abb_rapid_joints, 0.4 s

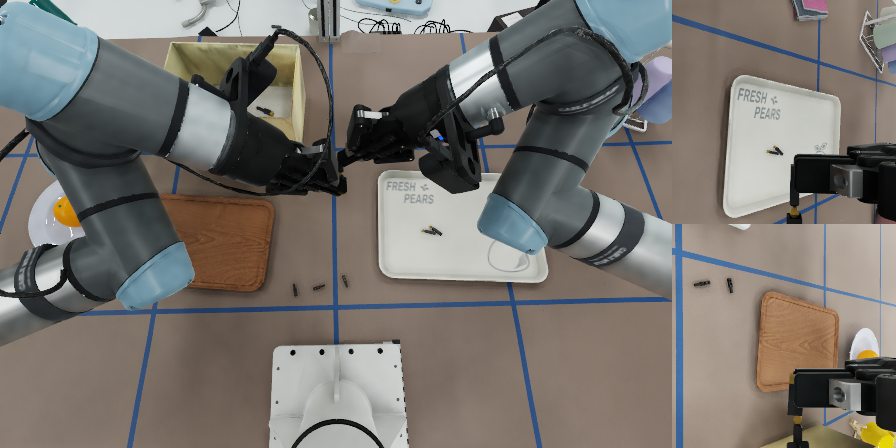R joints 38 -61 102 -42 126 -90, 411 -29 273, 2 71 -71, 1 71 71, 5. L joints -32 -122 -105 -135 -121 -90, 365 -14 272, -1 -71 -71, -1 -71 71, 10. Camera 189 -7 648, 30 -1 -95, -3 -100 0
T_ROB_R: MoveAbsJ [37.8,-60.5,102.4,-42.4,126.2,-89.8], vmax, fine, tool0;
T_ROB_R: g_MoveTo 5.1;
T_ROB_L: MoveAbsJ [-32.4,-122.0,-104.9,-134.5,-121.4,-89.8], vmax, fine, tool0;
T_ROB_L: g_MoveTo 9.6;

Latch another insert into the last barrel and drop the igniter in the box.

T_ROB_R: MoveAbsJ [37.2,-61.1,103.4,-42.9,125.7,-89.8], vmax, fine, tool0;
T_ROB_R: g_MoveTo 0.4;
T_ROB_L: MoveAbsJ [-33.1,-122.5,-104.1,-134.8,-122.0,-89.9], vmax, fine, tool0;
T_ROB_L: g_MoveTo 0.0;
